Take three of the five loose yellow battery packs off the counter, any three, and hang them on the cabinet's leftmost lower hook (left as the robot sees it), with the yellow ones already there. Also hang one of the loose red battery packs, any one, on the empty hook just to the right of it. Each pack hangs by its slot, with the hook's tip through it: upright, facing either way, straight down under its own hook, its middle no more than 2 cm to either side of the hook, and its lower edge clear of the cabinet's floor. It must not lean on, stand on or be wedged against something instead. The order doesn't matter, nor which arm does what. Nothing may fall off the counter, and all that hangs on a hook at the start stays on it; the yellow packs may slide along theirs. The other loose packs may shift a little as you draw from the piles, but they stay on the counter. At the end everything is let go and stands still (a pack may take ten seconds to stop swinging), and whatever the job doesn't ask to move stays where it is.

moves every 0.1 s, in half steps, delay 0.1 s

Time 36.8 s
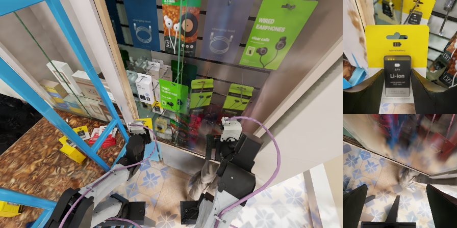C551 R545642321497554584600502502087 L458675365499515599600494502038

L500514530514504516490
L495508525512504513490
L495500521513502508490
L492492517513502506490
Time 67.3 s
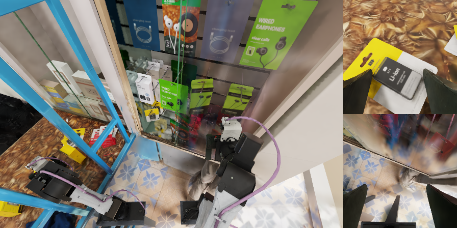C551 R545642321497554584600502502087 L325701319415518550551503586075

L516572498494496487490
L514570498494496487490
L514570498494496487490
L514562498492496487490
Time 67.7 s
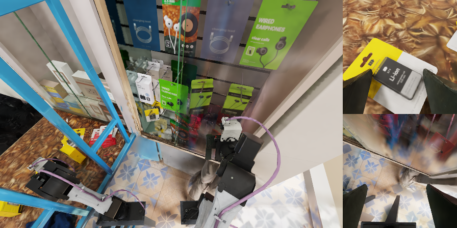C551 R545642321497554584600502502087 L325705319415519550551502586075

L514554498492496489490
L514548498494496489490
L514548500494496489490
L514548500494496489490
L514548500492496489490
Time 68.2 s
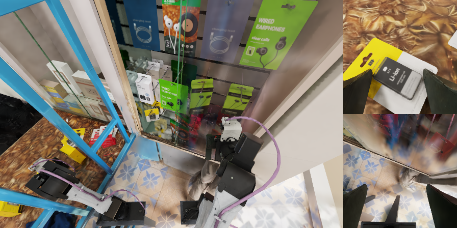C551 R545642321497554584600502502087 L325706319415520549551502586075

L512540498495498491490
L510526497495498495490
L507518495
L506510497
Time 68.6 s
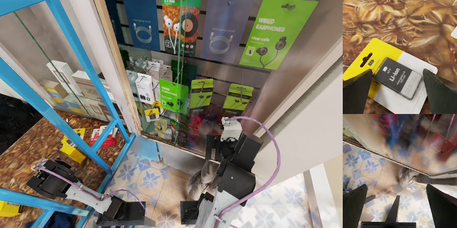C551 R545642321497554584600502502087 L326711319416524548550502587075

L502504500
hold
hold
L502500502500500500514
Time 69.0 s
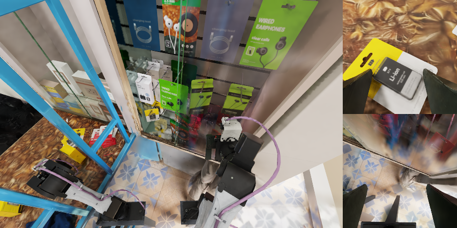C551 R545642321497554584600502502087 L326712319415525547549502587075

L500500502500500500513
L500500500500500500512
hold
hold
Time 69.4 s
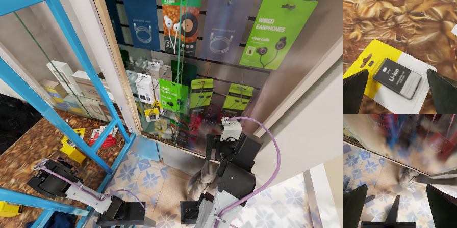C551 R545642321497554584600502502087 L327712319416525547549502587086

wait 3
L500484498501496496500
L500470498501492494500
L491448493502480486500
L479432493506470481500
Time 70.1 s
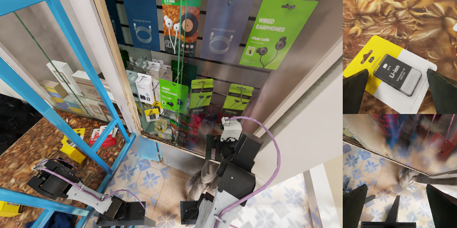C551 R545642321497554584600502502087 L328713318416531545548501588086

L462420491508462483500
L448410491513456488500
L449414493513454488500
L453422494514452486500
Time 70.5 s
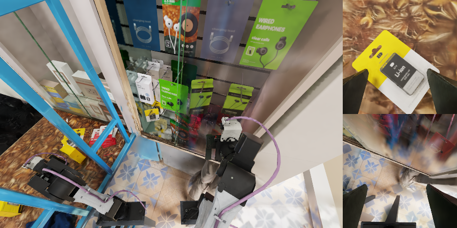C551 R545642321497554584600502502087 L326709316418548530532496595086

L459426497514452484471
L460426499514452486471
L464428501514452486484
L470440502512452484500
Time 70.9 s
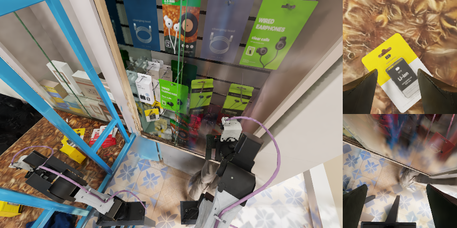C551 R545642321497554584600502502087 L323704314422562512509493599058

L480458505512452482500
L487470508510452481500
L493476509510452481500
L494474513510452483500
